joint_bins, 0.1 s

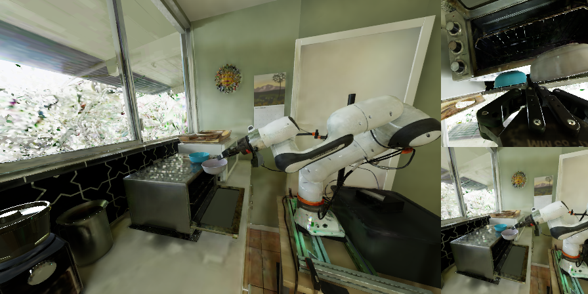R joints -8 -57 43 -165 -1 176 52, 432 207 304, 89 -1 -45, 11 97 20, 4. Camera 209 772 480, 35 -91 -20, -93 -35 -4

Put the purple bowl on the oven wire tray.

119 130 146 126 131 137 138 1
